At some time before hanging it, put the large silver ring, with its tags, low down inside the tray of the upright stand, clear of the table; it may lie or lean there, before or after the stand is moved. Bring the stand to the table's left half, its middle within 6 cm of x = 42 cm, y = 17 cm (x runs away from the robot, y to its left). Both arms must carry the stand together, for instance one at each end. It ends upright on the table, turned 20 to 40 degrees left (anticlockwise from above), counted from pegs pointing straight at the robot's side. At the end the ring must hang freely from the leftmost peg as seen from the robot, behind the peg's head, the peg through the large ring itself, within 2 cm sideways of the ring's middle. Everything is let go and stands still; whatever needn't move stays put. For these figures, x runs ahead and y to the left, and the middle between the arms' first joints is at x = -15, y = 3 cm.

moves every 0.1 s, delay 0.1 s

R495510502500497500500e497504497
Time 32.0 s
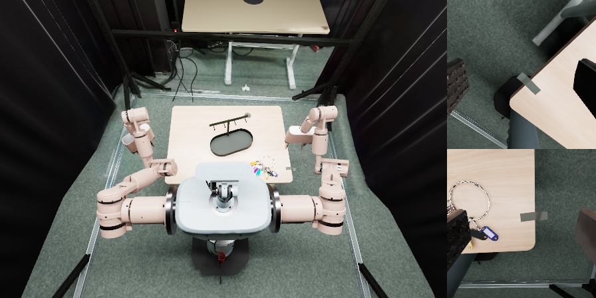C562 R607793413500600503600500497082e625761365 L395795408500600503572498569082e419763365

R482534505499489500500e491514490
R467563504497480500500e484523482
R457579498497475500500e481528476
R458575491498477500500e482526476
R471552490498485500500e487517483
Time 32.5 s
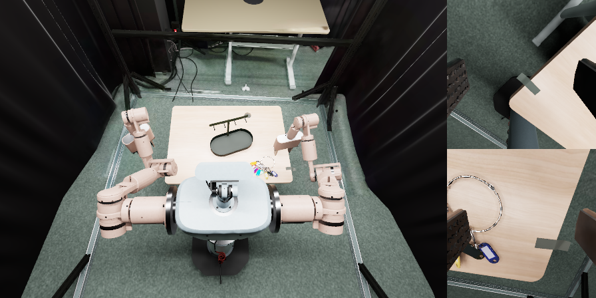C562 R591822414500600501595499530082e620768359 L395795408500600503572498569082e419763365

R487522493499494500500e494507493
R497504498
hold
hold
hold
R501504500500500500460
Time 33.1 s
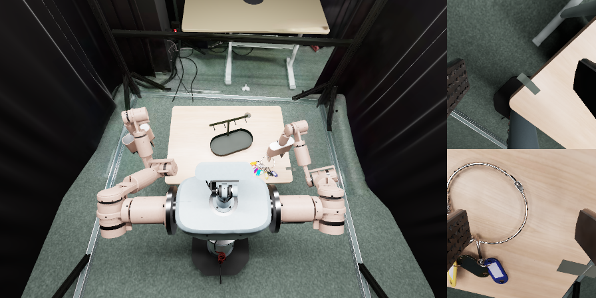C562 R587828412500600500593500536082e617772355 L395795408500600503572498569082e419763365

R501508500500500500460
R501509500500500500464
R501509499499500500477
R501508500499500500489
R500506500
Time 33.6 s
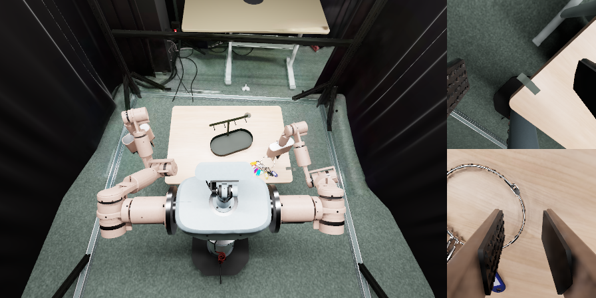C562 R587831413500600500593500536027e617773354 L395795408500600503572498569082e419763365

R500506500
R501506500
R500505500
R500504500
R501504500
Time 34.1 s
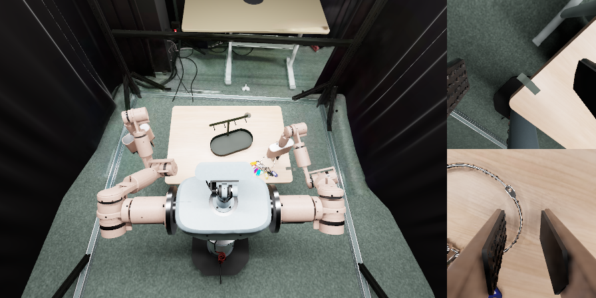C562 R588834413500600500593500536025e617773354 L395795408500600503572498569082e419763365

R501504500
R500503499
R500502499
R500503500
R500503500
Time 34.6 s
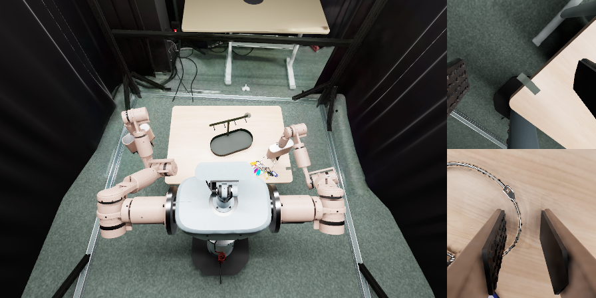C562 R588836413501600500593500536025e617774353 L395795408500600503572498569082e419763365

R500502500
R500502500
R500502500
R500502500
R500502500
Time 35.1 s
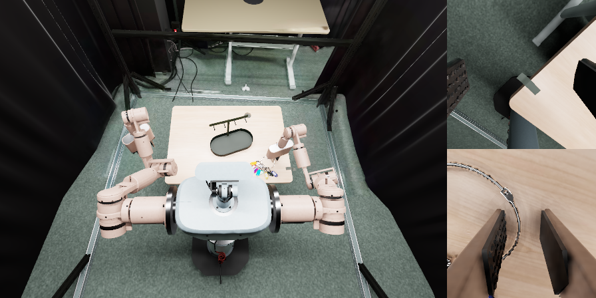C562 R588837413501600500593499536025e617774353 L395795408500600503572498569082e419763365

R500503500
R500503499
R500502499
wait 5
R501501500500500500495
R500502500500500500495
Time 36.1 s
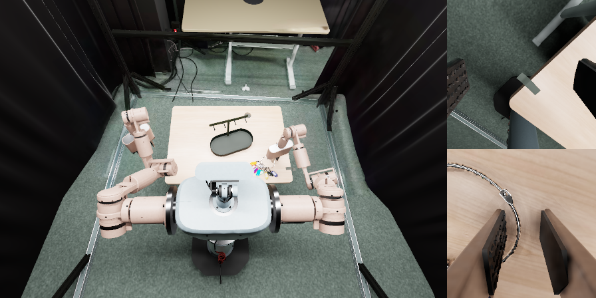C562 R588838413500600500593500536024e617774352 L395795408500600503572498569082e419763365

R500502500500500500495
R501502498500500500495
R500499499500500500495
R501500499500500500495
R500500499500500500495
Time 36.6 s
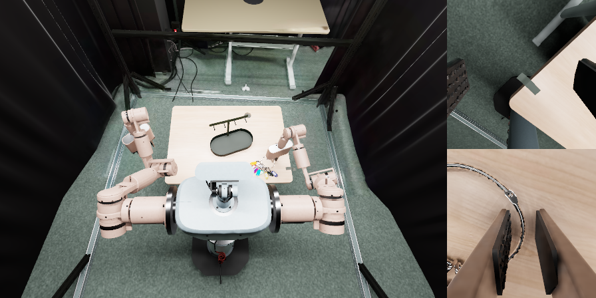C562 R587838413500600500593500536016e616774352 L395795408500600503572498569082e419763365

R500500500500501500495
R501500500500501500495
R501501499500500500495
R501500500500500500495
R501500500500500500495
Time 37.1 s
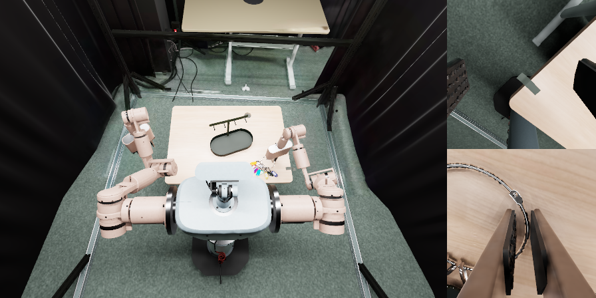C562 R587838413499600500593500536009e616775352 L395795408500600503572498569082e419763365

R501500500500500500495
R501500500500500500495
hold
hold
R501500500500500500507
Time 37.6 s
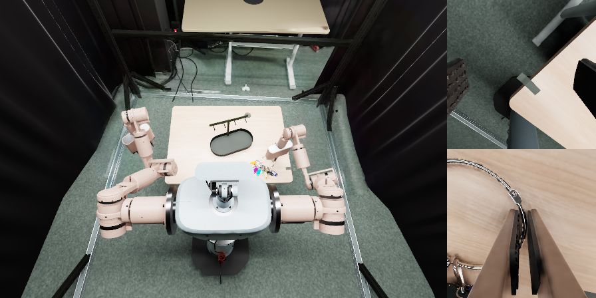C562 R587838413499600500593501536005e616775352 L395795408500600503572498569082e419763365

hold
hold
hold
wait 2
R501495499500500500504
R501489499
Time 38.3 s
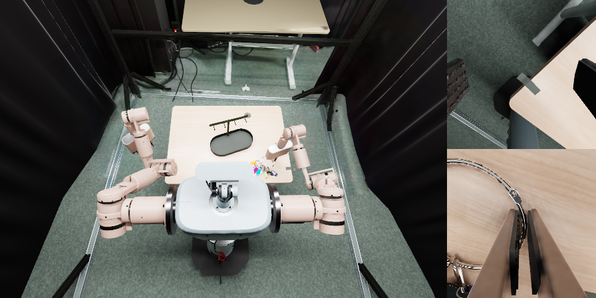C562 R587838413500600500593500536005e617774352 L395795408500600503572498569082e419763365

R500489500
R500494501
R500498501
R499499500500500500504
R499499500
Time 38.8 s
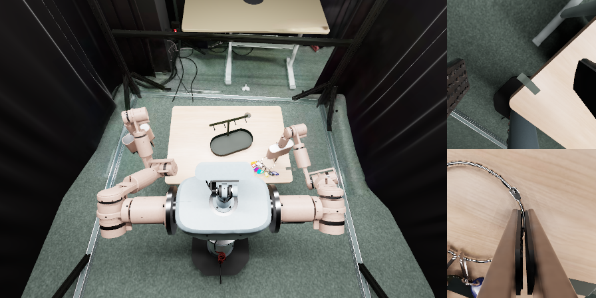C562 R588836413500600500593500536001e617774353 L395795408500600503572498569082e419763365

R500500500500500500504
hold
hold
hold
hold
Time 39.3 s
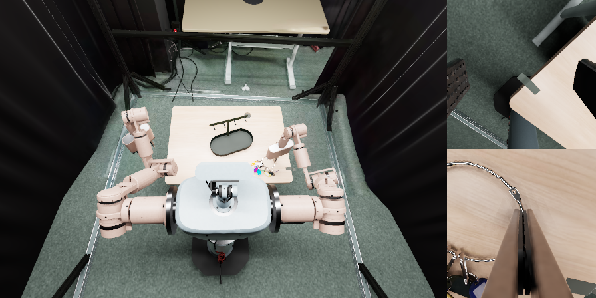C562 R588835413500600500593500536000e617774353 L395795408500600503572498569082e419763365

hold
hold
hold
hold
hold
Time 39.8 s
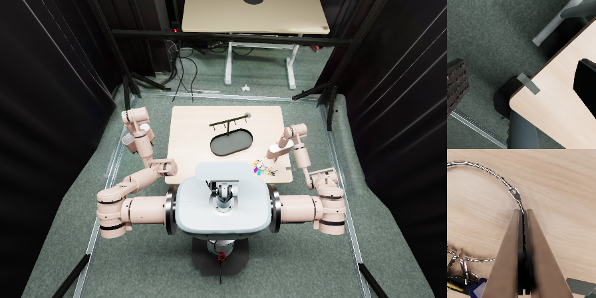C562 R588835413500600500593500536000e617774353 L395795408500600503572498569082e419763365

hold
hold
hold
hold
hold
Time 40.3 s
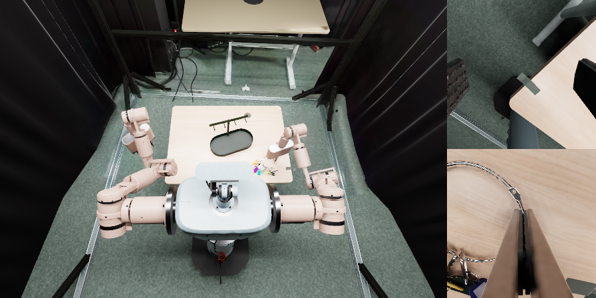C562 R588835413500600500593500536000e617774353 L395795408500600503572498569082e419763365

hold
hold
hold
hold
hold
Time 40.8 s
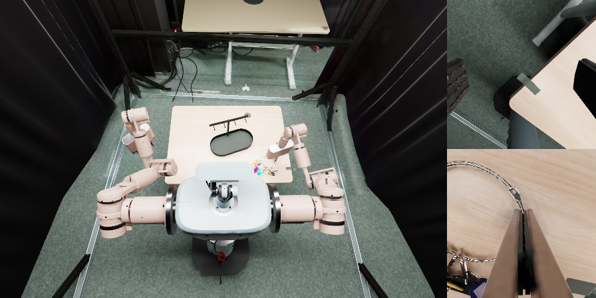C562 R588835413500600500593500536000e617774353 L395795408500600503572498569082e419763365

hold
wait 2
R500500497500506500524
R500500495500511500524
R500501496500507500511
R500501497500507500500
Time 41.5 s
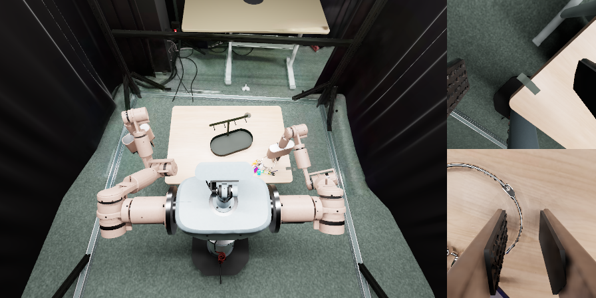C562 R589835412501600500596499528024e617775352 L395795408500600503572498569082e419763365

R500500496500509500500
R500500496500508500500
R500502498500505500500
R500503499
R500503499
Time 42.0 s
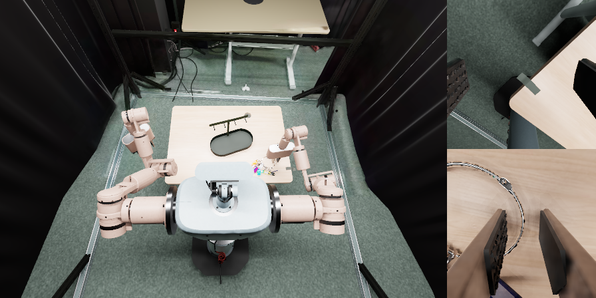C562 R589836410501600500599499516024e615776350 L395795408500600503572498569082e419763365

R500503499500501500500
R500503499
R500503499500502500500
R500503499
R500502500
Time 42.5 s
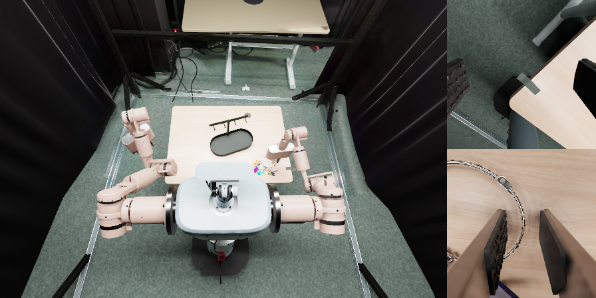C562 R589837410501600500599499514024e615777349 L395795408500600503572498569082e419763365

R500502500500501500500
R500503499
R500503499500501500500
R500503499
R500503500500501500500
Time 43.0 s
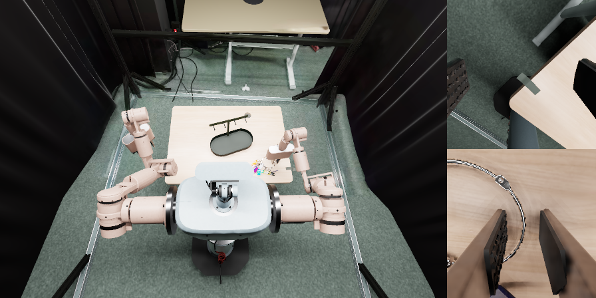C562 R589838410501600501599499513024e615777349 L395795408500600503572498569082e419763365

R500502500500502500500
hold
hold
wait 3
R500502500500500500495
R500502500500500500495
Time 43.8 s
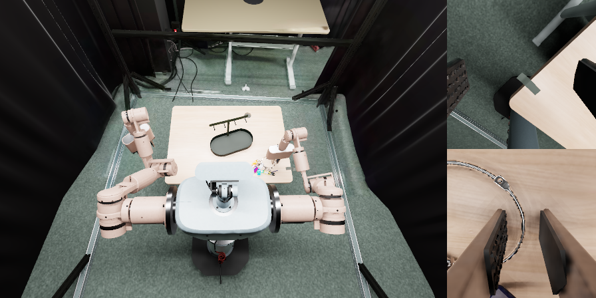C562 R589838410500600500599500511023e615777349 L395795408500600503572498569082e419763365

R500501500500501500495
R500502498499501500495
R500500499500500500495
R501501499500500500495
R501501499500500500495
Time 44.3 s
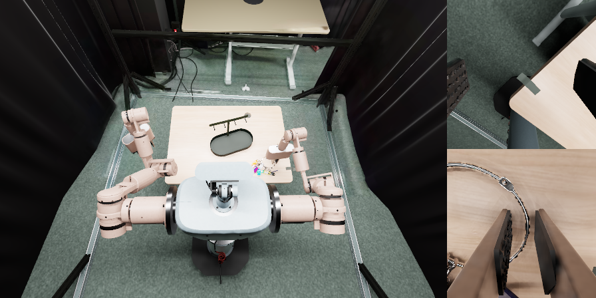C562 R588838410500600501599500511016e614777349 L395795408500600503572498569082e419763365

R500501500500500500495
R500500500500500500495
R501500500500500500495
R501501499499500500495
R500501500500500500495
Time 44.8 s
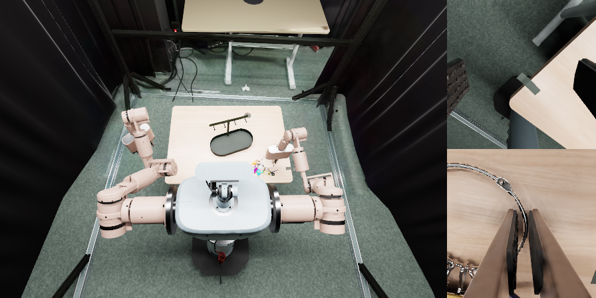C562 R587838410499600501599501511007e614778348 L395795408500600503572498569082e419763365

R500500500500500500495
hold
hold
R500500500500500500507
hold
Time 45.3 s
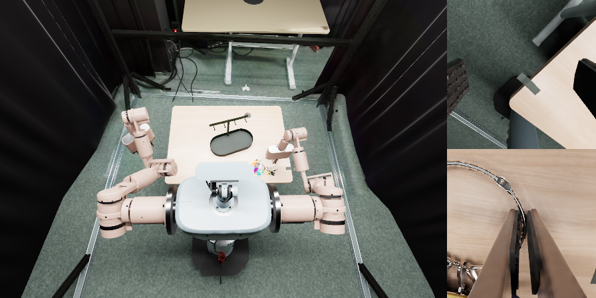C562 R587838410499600501599501511005e614777349 L395795408500600503572498569082e419763365

hold
hold
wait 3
R500494500500500500504
R500488500
R500489500
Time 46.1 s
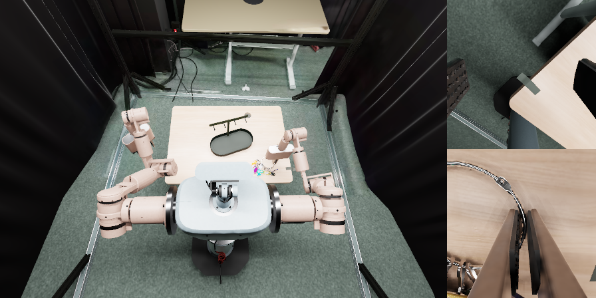C562 R588837409500600500599500511005e614777349 L395795408500600503572498569082e419763365

R500495501
hold
hold
hold
hold
